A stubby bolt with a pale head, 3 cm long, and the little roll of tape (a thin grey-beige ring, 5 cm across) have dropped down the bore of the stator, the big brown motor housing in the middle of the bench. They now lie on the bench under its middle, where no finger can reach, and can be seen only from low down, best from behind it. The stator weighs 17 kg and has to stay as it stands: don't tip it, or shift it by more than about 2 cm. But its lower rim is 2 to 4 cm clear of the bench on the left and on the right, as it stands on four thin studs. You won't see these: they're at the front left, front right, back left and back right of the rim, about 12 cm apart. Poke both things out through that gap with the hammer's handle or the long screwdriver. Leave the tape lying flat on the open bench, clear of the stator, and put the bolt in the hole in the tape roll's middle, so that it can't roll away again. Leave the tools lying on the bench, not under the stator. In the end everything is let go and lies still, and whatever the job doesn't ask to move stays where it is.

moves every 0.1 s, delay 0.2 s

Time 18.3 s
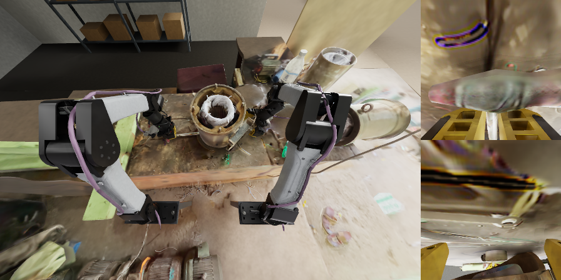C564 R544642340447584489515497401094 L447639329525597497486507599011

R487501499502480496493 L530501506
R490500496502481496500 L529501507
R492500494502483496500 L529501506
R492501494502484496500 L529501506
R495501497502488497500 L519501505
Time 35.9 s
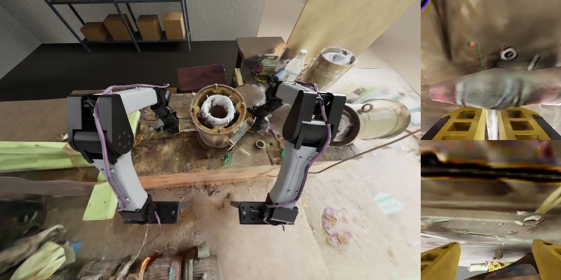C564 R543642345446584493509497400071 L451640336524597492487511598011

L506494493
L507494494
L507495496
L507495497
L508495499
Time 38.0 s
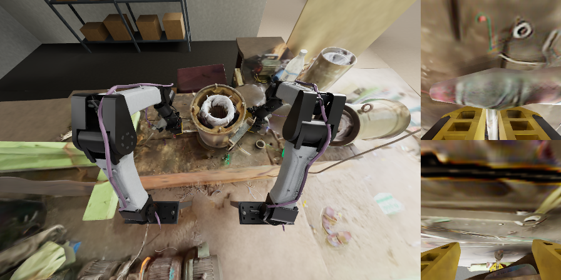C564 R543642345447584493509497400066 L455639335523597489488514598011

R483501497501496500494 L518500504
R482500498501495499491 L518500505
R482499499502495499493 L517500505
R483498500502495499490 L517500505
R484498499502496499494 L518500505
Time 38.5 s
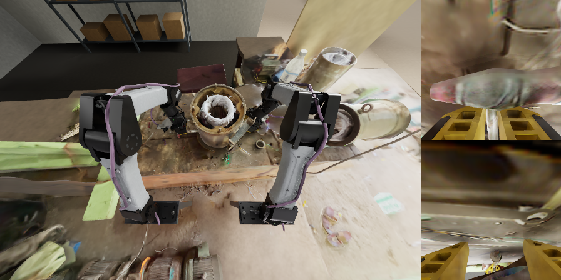C564 R539643343447584489513496401052 L461639335522597489489513599011

R485498499502497499493 L518501504
R486499498502497499500 L518501505
R490497500502498499500 L512500504
R489498498 L511500504
R489498498 L510500503
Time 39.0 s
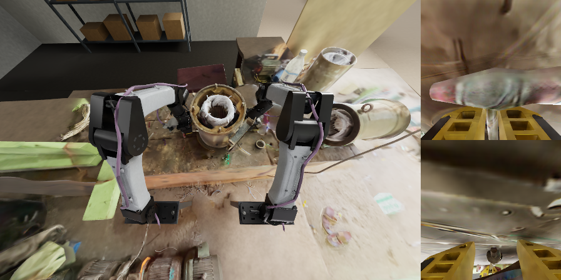C564 R534644343448584488517496402041 L469639336521597489489513599011

R489499497 L511500503
R491499498 L509500502
R491499497501499498500 L508500502
R491500497 L508500502
R490501496 L510500503
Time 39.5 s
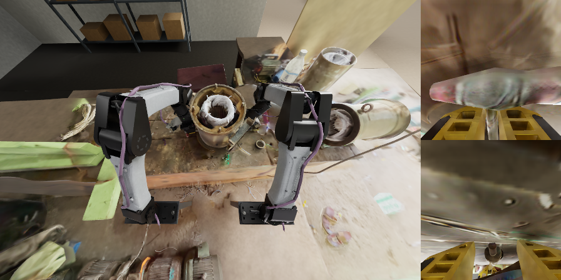C564 R532644342448584488518497402041 L472639336521597489489513599011

R490501496 L511500502
R492501497 L508500502
R493501497 L505500502
R494501497 L502500502
R494501498 L501500502
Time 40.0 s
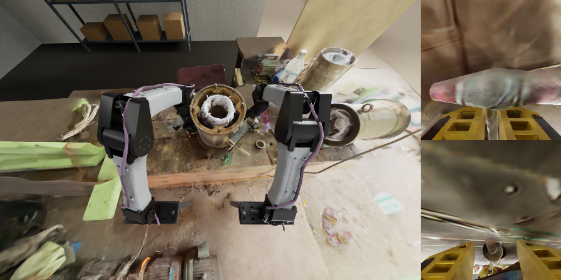C564 R530644342448585488517497402041 L475639336521597490489513599011

R494501497 L501500502
R495501498 L501500502
R495500498 L501500502
R498500499 L501500502
L501500502
L501500502
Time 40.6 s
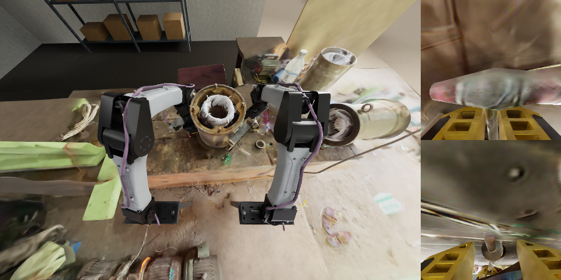C564 R529644342448585488518498402041 L475639336521597490488513598011

L501500502
L501500502
L501500502
hold
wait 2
R501500499500500499470 L486500500502501500490
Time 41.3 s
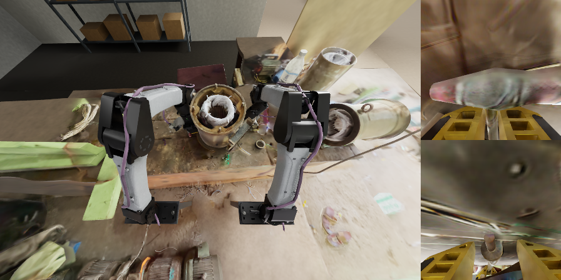C564 R529644342448585488518498402041 L475639337521597490488513598011

R501500499500500499470 L471499500503502500490
R501500498500500499484 L471500498502502500490
R501500499499500499493 L461496500503504501490
R501500499500500499493 L456494501505507502490
R501500499500500500493 L464494500504507502490
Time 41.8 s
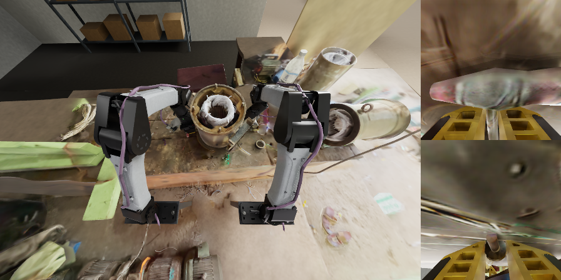C564 R529644342449585489518498402019 L469641338524597491488512599011

L461493501504509503490
L459492503505512503490
L468492501504511503490
R512493503500496497490 L462492503504512503490
R523486507501492495490 L460492505503514502490
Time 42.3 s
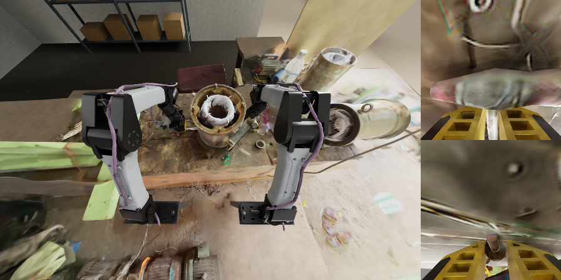C564 R529644342449585489518498402019 L457641340525597493494508599011

R522486508501492495490 L469492503502513502490
R524485506503489495490 L464496504501513502490
R527487498503487494490 L462501502500515503490
R520490498502489497490 L471503498498513502490
R521489496505487495490 L467502501499515503490
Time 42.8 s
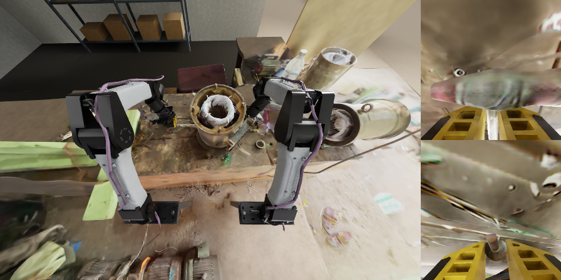C564 R537640342461591485528497404019 L443638346524597497507501600011

R523487493508484493490 L464501503499517502490
R526484490511481490490 L461500506499520502490
R529478489513479489490 L458501505499520502490
R531475494517479489490 L466501492497521503490
R532477497518478488490 L475500481496522503490
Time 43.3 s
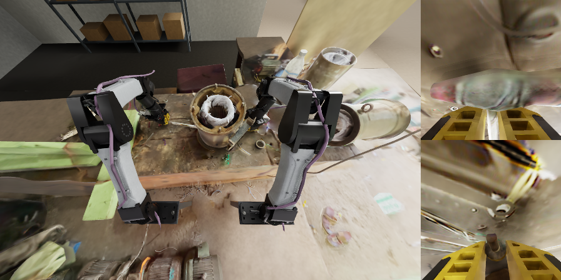C564 R544640336473594480543493410019 L431639352524597498521497598011

R529481497518479488490 L485500473495521502490
R525484499519479489490 L489500473495519502490
R520486500520479490490 L493502476495514502490
R517486502522479490490 L493501478496510502490
R514486505524480490490 L493499482497507502490
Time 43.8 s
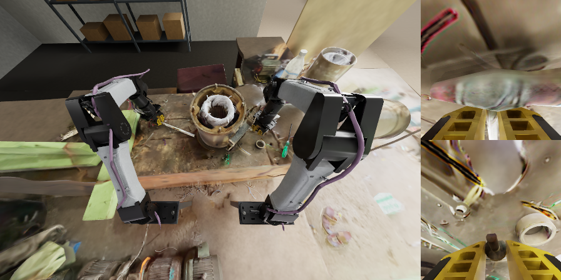C564 R555635325494599489566496425019 L424641350523597493543497590011

R511487507525480491490 L493499484497505503490
R509487509527480491490 L493499485497503503490
R507488510527480492490 L493499486496503503490
R505487511528480492490 L494499486496502503490
R503487513528480492490 L493499486496502503490
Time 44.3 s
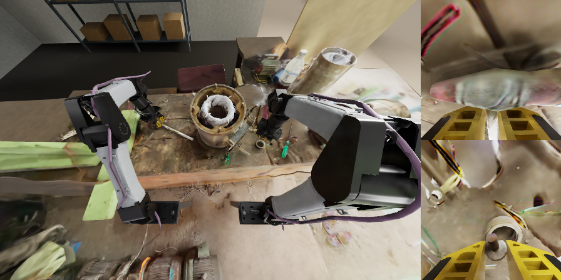C564 R559634317506600506580499440019 L424641349523597492546496589011

R501486514529480492490 L493499486496502503490
R500485514530480492490 L493499486496502503490
R499483514530480492490 L494499487496502503490
R498482515530479493490 L495499489496501503490
R499480522525484495490 L496499492497501502490
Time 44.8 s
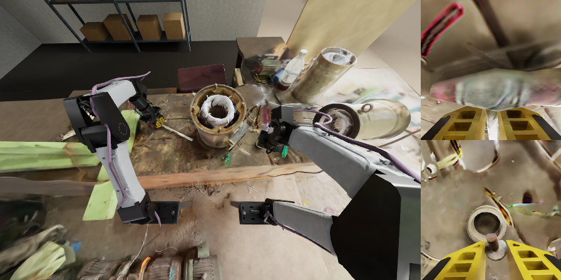C564 R561636309512595529591501459019 L424641348523597492547497588011

R498480522524484496490 L497499494
R496481522524485496490 L498499496
R495483517523486497490 L499499498
R494484520521487499490
R494484524521488500490
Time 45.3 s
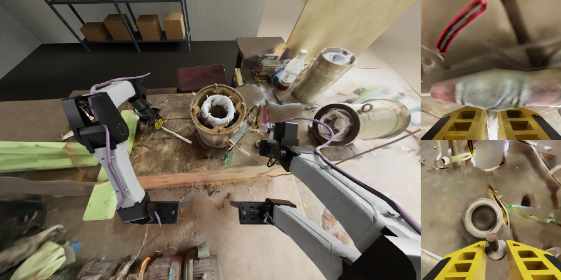C564 R561637306514587548597499475019 L423641345521597488548500588011

R493486525521488500490 L500499502
R492486524521488500490 L501499503
R493482525519489501490 L500499503
R495478527518491501490 L501499503
R495475526516493501490 L501499503
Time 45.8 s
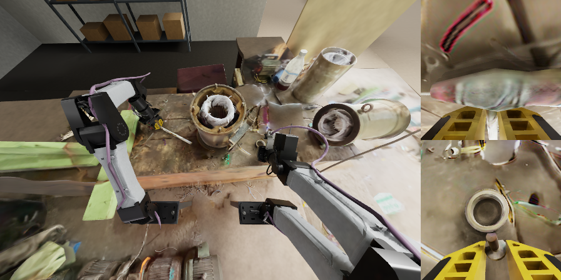C564 R560641305510581558599498485019 L423641345521597487548501588011

R495477524514494502490 L501499503
R495479521512495502490 L501499503
R495480520511495502490 L501499503
R496482518510496502490 L501499503
R498484515508497501490 L501499503
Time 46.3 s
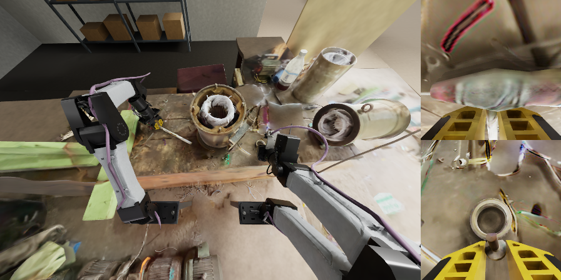C564 R560639308507577564599500489019 L423641345521597487548501588011

R499487511506499500490 L501499503
R500491508504500500490 L501499503
R501494505 L501499503
R501497502 L501499503
L500499503
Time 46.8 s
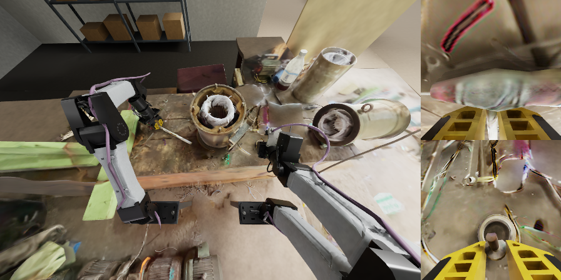C564 R559635311505572569600501491019 L423641345521597487548501588011

L500499503
L500499503
R502501499 L500499503
R502501499 L500500503
L500500503
R500502499 L500500502
R500502499 L499500502
R500502499 L499500502
R500502499 L499500502
R501506503 L500500502
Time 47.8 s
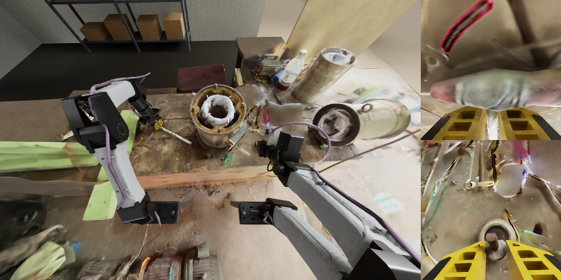C564 R559634312505571570600502491019 L423641345521597487548501588011

R503509507
R503509508
R502505510
R502501512504499499490
R503502512504499499490
R502501510503499499490
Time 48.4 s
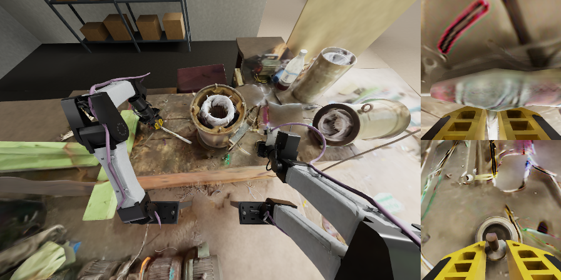C564 R560638312505574567600502491019 L423641345521597488548500588011

R502502508503499499490
R500503507503499499490
R500505506503499499490
R500504504
R500502502
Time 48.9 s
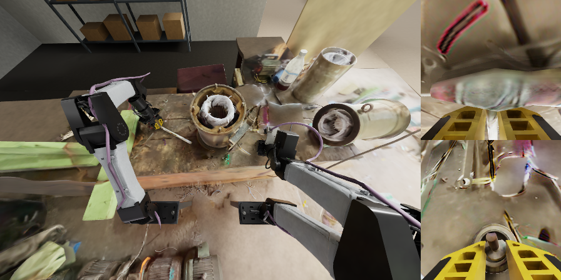C564 R560640315505573568599502490019 L423641346521597488548500588011

hold
R499503499
R499504498
R499504498
R499505497
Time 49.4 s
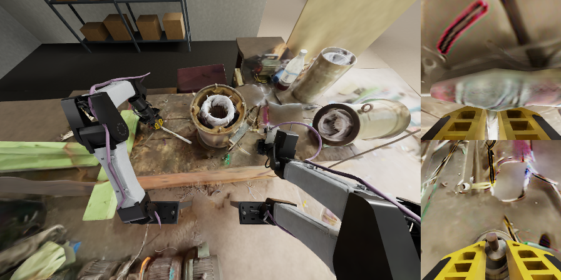C564 R561640316506571570599502490019 L423641346521597488548500588011

R499505496
R500504496
R500502498
hold
hold
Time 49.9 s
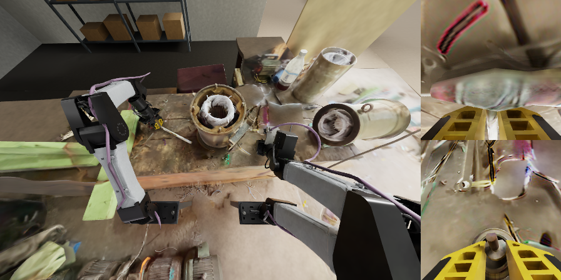C564 R561641316506571570600501490019 L423641346521597488548500588011

R500501499499499500514 L500500500500500500526
R500501499499500500510 L500500500500500500526
R499500500499500500507 L500500499500500500520
L500501497
L501502496
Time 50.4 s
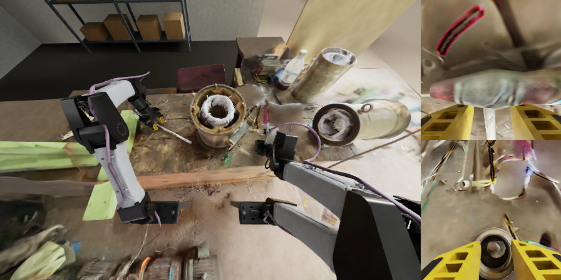C564 R561641316506571570600501491029 L422641346521597490548499588036

L501503495
R500483492496500501510 L504486494498501500507
R500466484492500501510 L506468492498501500507
R499450478490500501518 L508452491498500501511
R497446474488500501512 L509441492499500501507
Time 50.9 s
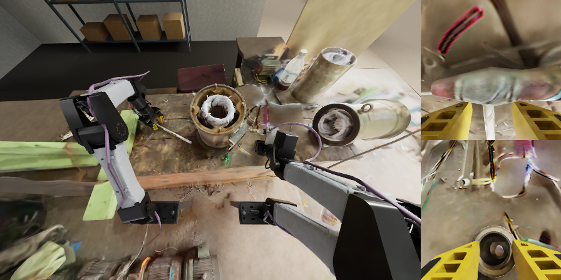C564 R560637314506573568600501491038 L423638346521597490547499588042

R496474473486499502507 L508458491
R496499474485499502500 L506479488496500501500
R497514479487499502500 L503498487494500500500
R497509488492499501500 L502505489494500500500
R499502495 L502506492495500500500
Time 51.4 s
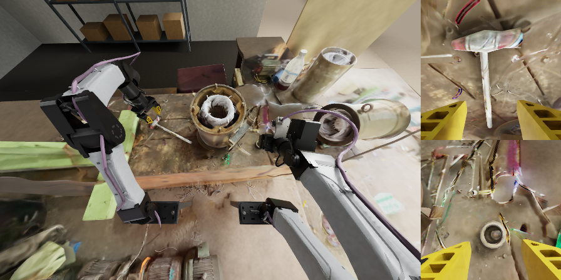C564 R560623309505578562600501491049 L424622346520598494547496588049

R499499499 L501506493495500500500
R499497501 L501506494496501500500
R499496502 L501506495497501500500
R500495503 L501506497
R500496503 L501505498
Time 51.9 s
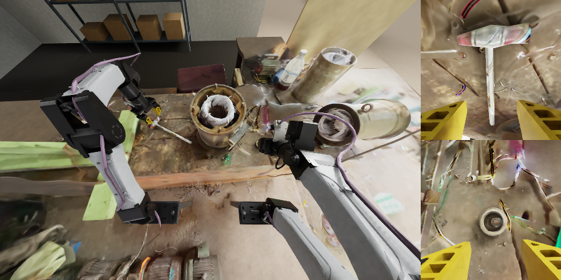C564 R560625307504581559600501491049 L425622345520598492547498588049

R500497502 L500503500
L500503500
L500503500
L500503500
L500503500
L500502500
L500502501
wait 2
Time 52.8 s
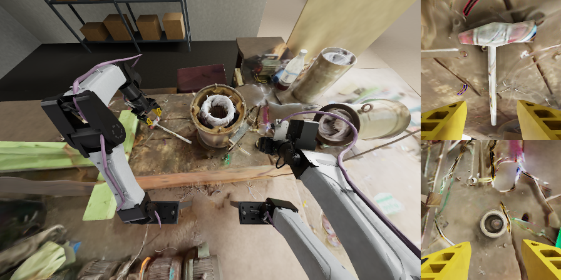C564 R560624308504580559600501491049 L425623344520598490547500588049

hold
hold
hold
hold
hold
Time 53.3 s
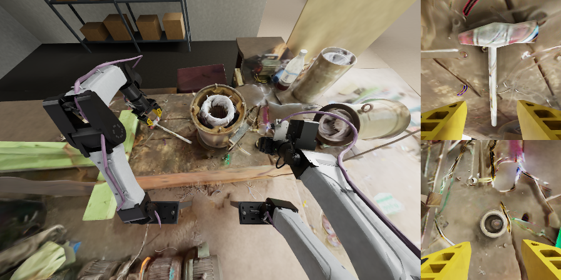C564 R560624308504580559600501491049 L425624344520597489548500588049

hold
hold
hold
hold
hold
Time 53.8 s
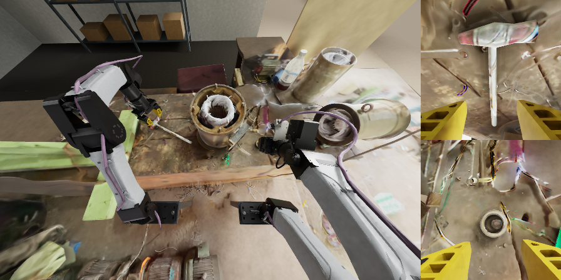C564 R560624308504580559600501491049 L425624344520597489548500588049

hold
hold
hold
hold
hold
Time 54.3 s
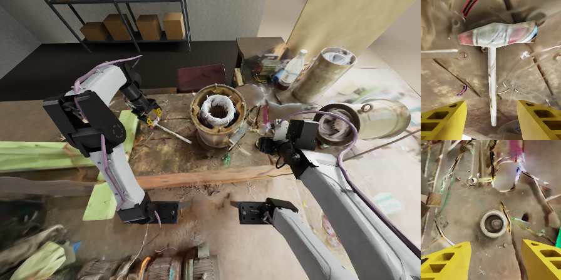C564 R560624308504580559600501491049 L425623344520598490548500588049

done
